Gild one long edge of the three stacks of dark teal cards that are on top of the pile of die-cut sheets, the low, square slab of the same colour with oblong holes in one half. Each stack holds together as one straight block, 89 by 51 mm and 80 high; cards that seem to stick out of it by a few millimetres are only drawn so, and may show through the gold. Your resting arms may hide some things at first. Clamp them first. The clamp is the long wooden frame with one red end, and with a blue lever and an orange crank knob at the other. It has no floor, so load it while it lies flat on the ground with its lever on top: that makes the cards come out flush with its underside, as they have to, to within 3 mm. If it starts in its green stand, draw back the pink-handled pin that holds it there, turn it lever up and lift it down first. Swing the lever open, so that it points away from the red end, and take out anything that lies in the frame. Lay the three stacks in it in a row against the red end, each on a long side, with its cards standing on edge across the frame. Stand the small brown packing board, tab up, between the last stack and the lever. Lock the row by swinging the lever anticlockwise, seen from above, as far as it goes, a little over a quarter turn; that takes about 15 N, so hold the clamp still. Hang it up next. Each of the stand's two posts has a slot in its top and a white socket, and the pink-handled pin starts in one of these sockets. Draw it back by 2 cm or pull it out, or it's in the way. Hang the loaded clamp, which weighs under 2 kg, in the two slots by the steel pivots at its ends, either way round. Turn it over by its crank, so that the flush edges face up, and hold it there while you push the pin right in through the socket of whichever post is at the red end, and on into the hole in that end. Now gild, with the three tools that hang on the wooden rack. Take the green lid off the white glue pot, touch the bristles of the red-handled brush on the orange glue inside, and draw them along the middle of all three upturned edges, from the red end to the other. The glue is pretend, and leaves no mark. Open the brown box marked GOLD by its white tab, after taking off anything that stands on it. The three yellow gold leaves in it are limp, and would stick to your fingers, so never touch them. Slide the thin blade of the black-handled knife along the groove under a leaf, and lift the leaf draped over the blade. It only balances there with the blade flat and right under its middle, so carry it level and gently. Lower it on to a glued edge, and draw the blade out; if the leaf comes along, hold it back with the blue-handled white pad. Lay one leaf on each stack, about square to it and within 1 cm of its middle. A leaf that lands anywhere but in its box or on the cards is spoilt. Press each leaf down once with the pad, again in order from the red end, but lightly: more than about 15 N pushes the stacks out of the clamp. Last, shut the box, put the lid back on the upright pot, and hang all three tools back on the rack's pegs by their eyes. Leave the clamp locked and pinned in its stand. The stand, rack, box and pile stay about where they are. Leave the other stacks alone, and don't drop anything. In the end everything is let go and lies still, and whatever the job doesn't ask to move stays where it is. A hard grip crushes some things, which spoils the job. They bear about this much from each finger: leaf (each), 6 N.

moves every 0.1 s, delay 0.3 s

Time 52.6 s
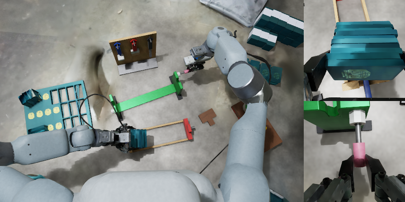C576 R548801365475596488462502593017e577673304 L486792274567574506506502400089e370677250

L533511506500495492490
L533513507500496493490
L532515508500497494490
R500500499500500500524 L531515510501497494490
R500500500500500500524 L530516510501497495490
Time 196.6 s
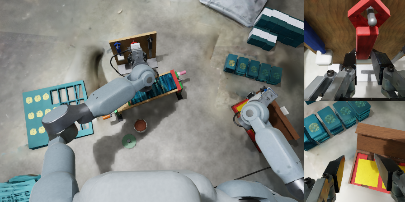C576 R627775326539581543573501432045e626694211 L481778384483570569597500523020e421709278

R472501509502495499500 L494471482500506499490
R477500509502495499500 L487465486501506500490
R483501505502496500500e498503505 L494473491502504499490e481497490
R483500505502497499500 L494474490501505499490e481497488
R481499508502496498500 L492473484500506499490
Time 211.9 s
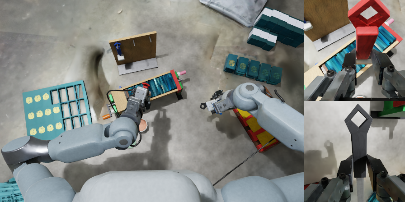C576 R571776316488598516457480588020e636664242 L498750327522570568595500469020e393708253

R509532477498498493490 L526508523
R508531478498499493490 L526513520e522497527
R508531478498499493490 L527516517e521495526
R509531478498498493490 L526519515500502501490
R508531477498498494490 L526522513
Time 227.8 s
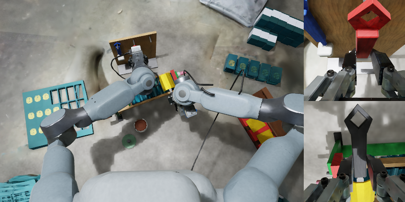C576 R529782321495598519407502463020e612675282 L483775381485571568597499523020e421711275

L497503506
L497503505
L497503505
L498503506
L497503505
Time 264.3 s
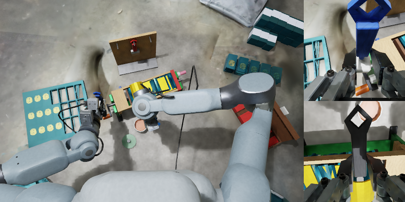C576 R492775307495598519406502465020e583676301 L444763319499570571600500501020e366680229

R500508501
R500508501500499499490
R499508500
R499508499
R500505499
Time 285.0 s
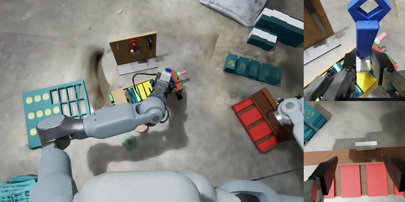C576 R658775310537590522550501413065e637667213 L521767347522570568595501468020e416712271

R507500497 L502503502
R503500498 Le498495505
R502501499 Le498495504
hold
L498500500
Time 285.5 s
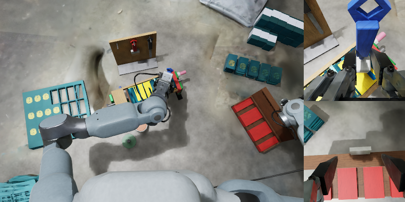C576 R661775308536591522550501413065e637665212 L523770348523570567595500468020e417712272

L498500500
hold
hold
hold
L500503500
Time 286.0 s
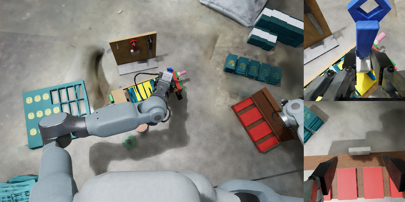C576 R661775308536591521550501413065e637665212 L523769348523570567595500468020e417711273

L499506500
L499506500
L499507500
L500507500
L500506500
L500506500
L501506500
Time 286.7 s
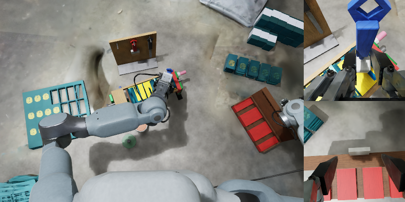C576 R661775308536591521550501413065e637665212 L522771348523570568595501468020e417712273

L501505499
L501504499
L502503500
L502504500
L502503500
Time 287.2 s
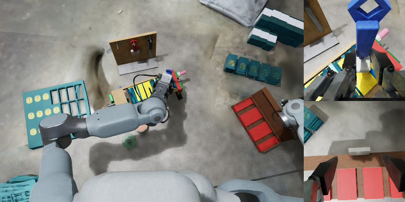C576 R661775308536591521550501413065e637665212 L522774348522570567595501468020e417712272

L501504499
L501505499
L501506498
L500500500
L500500500500500500490
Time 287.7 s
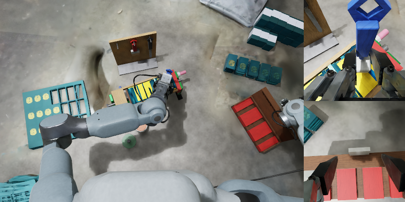C576 R661775308536591521550501413065e637665212 L522774349523570568595501468020e417712272

hold
hold
hold
L500502500
hold
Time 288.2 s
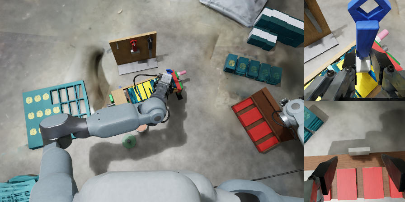C576 R661775308536591521550501413065e637665212 L522774349523570568595501468020e417712272

hold
L500495499
L500488499
L493484498
L486483497
L477490493
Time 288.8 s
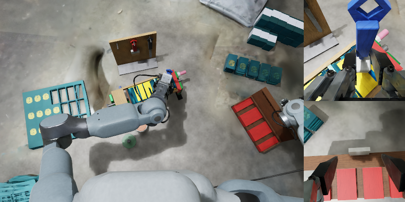C576 R661775308536591521550501413065e637665212 L522774348523570568595501468020e416712272

L477494491
L483497492
L488496493
L489497494
L488498495
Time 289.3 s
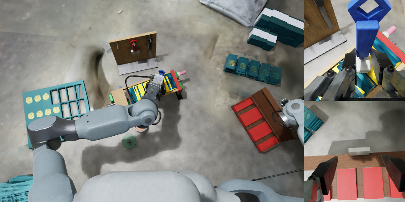C576 R661775308536591521550501413065e637665212 L513770346522570568595501468020e408709269

L492498495
L494498496
L495499497
L496499498
L497499498
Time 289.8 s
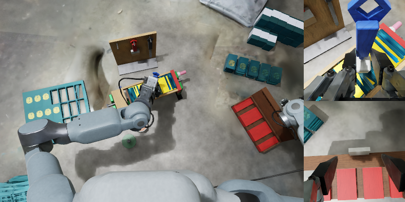C576 R661775308536591521550501413065e637665212 L507770343522570568595501468020e402707267

L496499497
L495499497
L498499499
hold
L501498500
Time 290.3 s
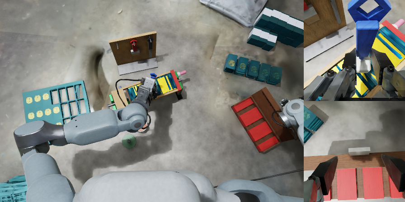C576 R661775308536591521550501413065e637665212 L504770342522570568595501468020e400707265

L501498500
L501498500
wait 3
L500502500
L500505500
L500508499
L500509499
L501508499499501500490
L500508498
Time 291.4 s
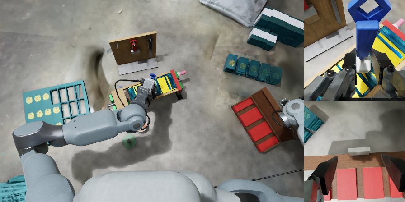C576 R661775308536591521550501413065e637665212 L504771342523569568595501468020e399706265

L499507499
L499506500
L499504500
L500504500
L501504499
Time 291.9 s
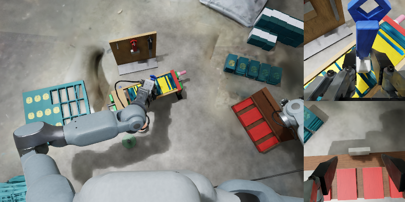C576 R661775308536591521550501413065e637665212 L504774341523570568594500467020e399707264

L500504499
L501505499
L500506499
L500500500
L500500500500500500490
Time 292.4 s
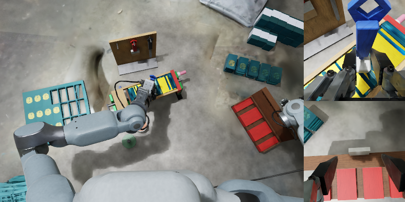C576 R661775308536591521550501413065e637665212 L504774342523570568594500467020e399707264

hold
hold
L500502499
L500502500
hold
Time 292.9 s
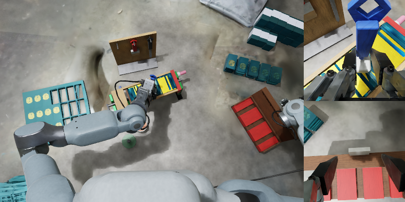C576 R661775308536591521550501413065e637665212 L504774342524569568594500467020e399707264

hold
L500495500
L500488500
L493484497
L485484496
L477490492
L477494491
L482497492
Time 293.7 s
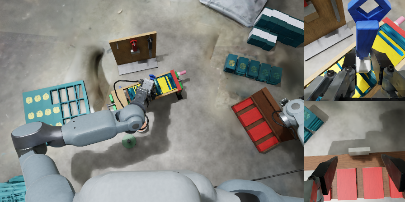C576 R661775308536591521550501413065e637665212 L502771341524570568594500467020e397706263

L486498493
L488498493
L488499494
L491499495e493498490
L493499496e494499491
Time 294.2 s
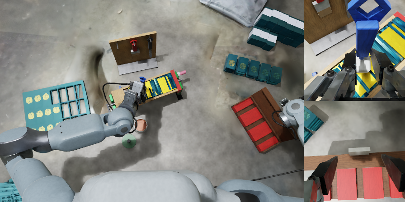C576 R661775308536591521550501413065e637665212 L492770338523569568594500467020e388701258

L494499497
L496497499
L496497499
L495498498
L495499498
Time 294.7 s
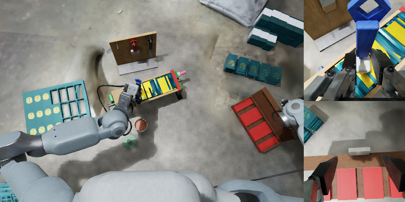C576 R661775308536591521550501413065e637665212 L487770335523570568594500467020e384699255

L498499499
hold
hold
hold
L500501500
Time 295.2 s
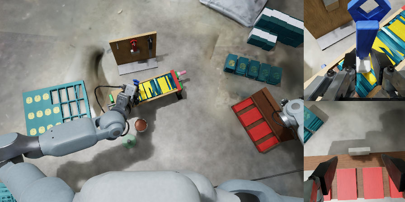C576 R661775308536591521550501413065e637665212 L485770335523569568594500467020e383698253

L499504499
L499507498
L498509498
L499508499
L500508499499500500490
L501506499
L500504500
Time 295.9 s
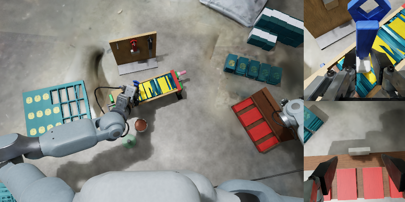C576 R661775308536591521550501413065e637665212 L485772334524569568594500467020e383698253

L500504500
L500504500
L501504499
L501504499
L501505499
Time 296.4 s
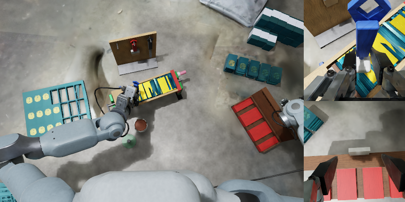C576 R661775308536591521550501413065e637665212 L485774334524570568594500467020e383699253

L500506499
L500500500500500500490
L500500500
hold
hold
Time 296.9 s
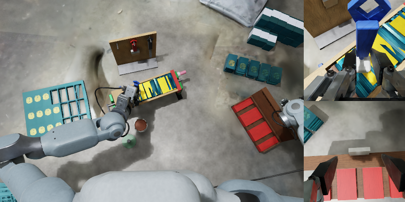C576 R661775308536591521550501413065e637665212 L485774335524569568594500467020e383699253

hold
L500502500
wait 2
L499495499
L499488499
L500477501
L501469503
L502478504
L502490503
L500497501
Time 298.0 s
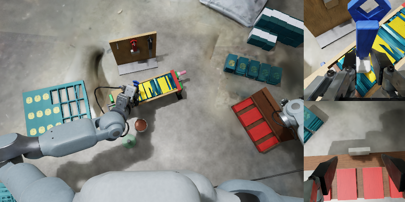C576 R661775308536591521550501413065e637665212 L485770334523570567594500467020e383698253

L500498501
L500498501
L500498501
hold
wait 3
L493495512500495500490
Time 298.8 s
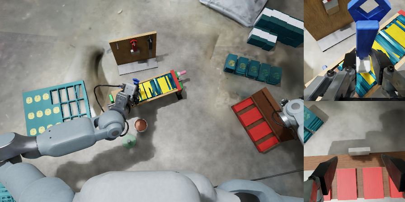C576 R661775308536591521550501413065e637665212 L485766335524569568594500467020e382697254

L486489523500490500490
L485488531501489500490
L484493531500489500490
L483499531500488500490
L483500532500487500490
L483505530500487500490
L483506531500488500490e517513507
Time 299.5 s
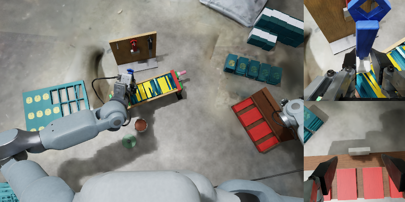C576 R661775308536591521550501413065e637665212 L478762346512570571599500484020e386699257

L483512529499488500490e518514506
L483515527500488500490
L485518523500490500490
L487517518499492500490
L490514515499494500490
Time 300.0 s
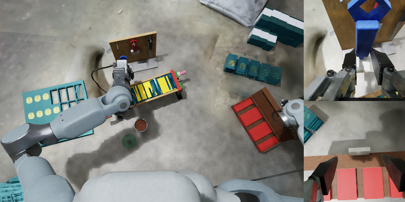C576 R661775308536591521550501413065e637665212 L470765362496569572600500506020e394704262

L494508509500496500490
L496507507500497500490
L498508507
L497509506500498500490
L497507506500497500490
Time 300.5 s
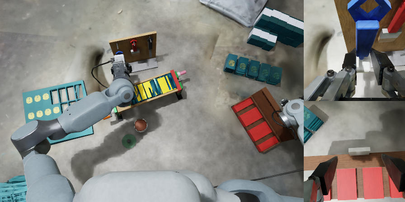C576 R661775308536591521550501413065e637665212 L465771370488570571599500517020e400707264

L499507505
L498507504500498500490
L498506505
L499506504499499500490
L500503502
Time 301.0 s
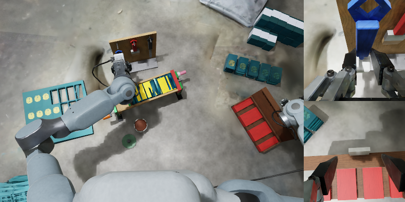C576 R661775308536591521550501413065e637665212 L464775373485570570598500521020e402709265

hold
hold
hold
hold
hold
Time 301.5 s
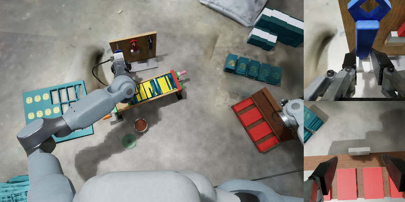C576 R661775308536591521550501413065e637665212 L463776374484570570598500522020e403709266

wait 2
L500502503501499500490
L500503506
L500503505
L499502506
L499502507
L499501506
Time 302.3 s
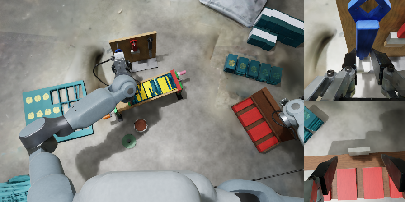C576 R661775308536591521550501413065e637665212 L463777375484570570597500523020e405709267

L498501506
L499502506
L499502506
L499502506
L498502507
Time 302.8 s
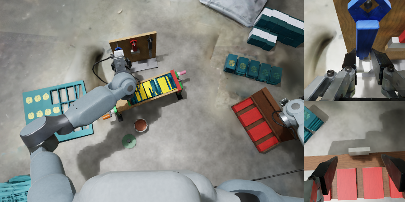C576 R661775308536591521550501413065e637665212 L463778378484570570597500523020e405709268

L498501506
L498501506
L499502506
L499502505
L499502506
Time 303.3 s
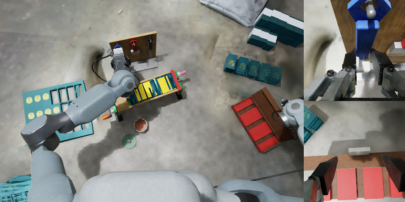C576 R661775308536591521550501413065e637665212 L462779381483570570597500523020e407709269

L499502507
L499501506
L499503504
L500505503
L499504501
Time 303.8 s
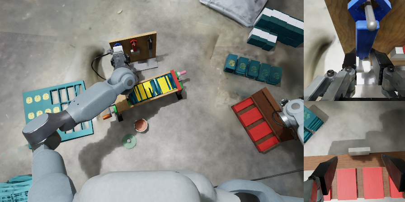C576 R661775308536591521550501413065e637665212 L461780384483570570597500523020e408709270

L500502500
hold
hold
L501501500500500499525
L501501500500500500525
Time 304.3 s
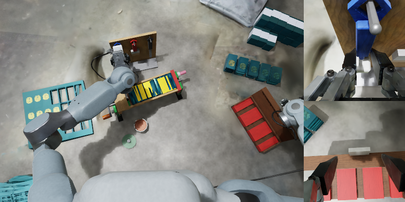C576 R661775308536591521550501413065e637665212 L461781385483570570597500523020e408709271

L500501499500500500522
L500501499500500500507
hold
hold
hold
hold
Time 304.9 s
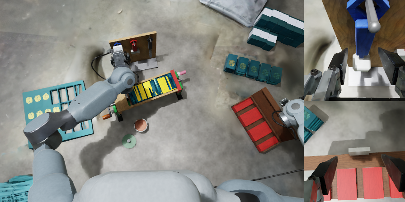C576 R661775308536591521550501413065e637665212 L461781385484570570597500523044e408709270

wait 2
L503490490
L505480479
L509477473499501499505
L509478471498502499505
L508482469498502499500
L507486467497502499500
L507491465496502499500
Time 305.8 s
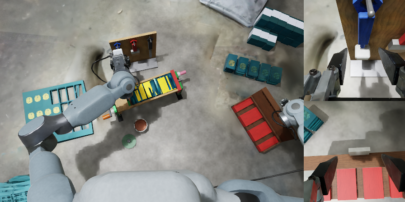C576 R661775308536591521550501413065e637665212 L462775376484571569597500523047e404708267

L506491466496502499500e490504482
L506496465496503499500e491505481
L506499464496502498500
L505503464495502499500
L506503465496502499500
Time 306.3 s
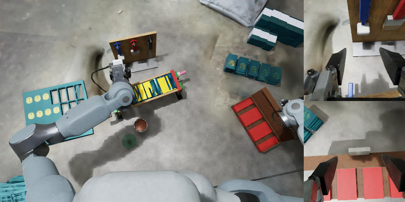C576 R661775308536591521550501413065e637665212 L464770359486575565598501520048e397708260

L505506465496503499500
L505508463495503499500
L504508464495502500500
L505509464496502499500
L505510464496502499500
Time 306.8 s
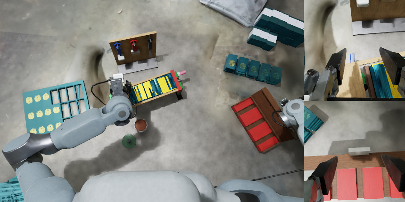C576 R661775308536591521550501413065e637665212 L466772341490580559599500516048e393709253

L505511464495502499500
L505510465495502499500
L504511465495502500500e497503483
L504511465495502500500e497504482
L505511465496502499500
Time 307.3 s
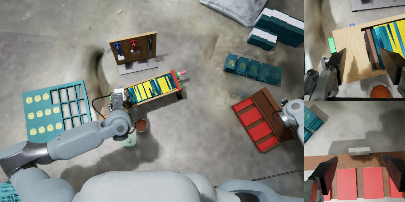C576 R661775308536591521550501413065e637665212 L468777323493585553599500513048e389709246

L503511466496502499500
L504513464495502499500
L504513466496502499500
L505514466496502499500
L504516466495502500500
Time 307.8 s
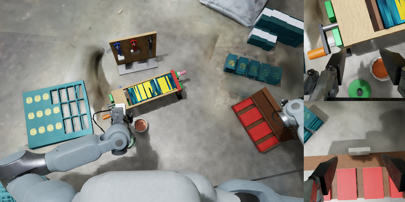C576 R661775308536591521550501413065e637665212 L469783306495589546600500509048e387709238

L504517467496502500500
L504520469496502499500
L503522468496502499500
L501525473497501500500e503505483
L501529474497501501500e506507483
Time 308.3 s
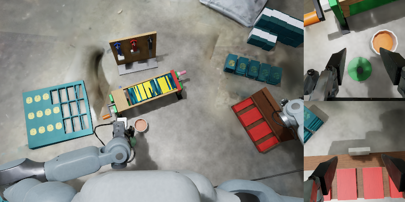C576 R661775308536591521550501413065e637665212 L471790289498592540600499506048e386709232

L501532479
L501533482
L500521489
L500520492498501500500
L501522497
